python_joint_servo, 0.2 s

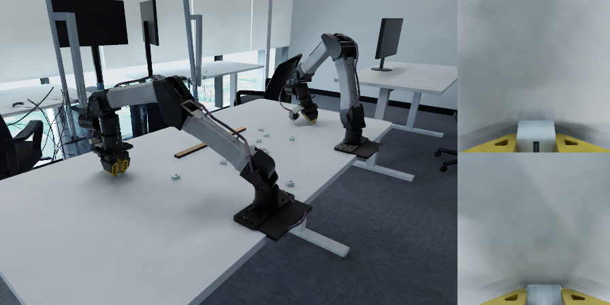R joints -20 110 67 -54 22 -72, 262 -475 14, -24 -31 -92, 80 -60 0, 15. L joints 18 151 138 -78 0 17, 477 460 13, 0 0 -100, 0 -100 0, 16. Camera -396 932 476, 60 -70 -39, -76 -65 0
right.servo_j([-0.356, 1.927, 1.174, -0.939, 0.386, -1.260])
right.gripper.move(0.015)
left.servo_j([0.308, 2.628, 2.414, -1.362, 0.004, 0.305])
left.gripper.move(0.016)

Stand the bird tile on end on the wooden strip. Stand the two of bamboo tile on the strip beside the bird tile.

right.servo_j([-0.354, 1.881, 1.158, -0.939, 0.392, -1.257])
right.gripper.move(0.009)
left.servo_j([0.305, 2.618, 2.421, -1.371, 0.006, 0.308])
left.gripper.move(0.010)
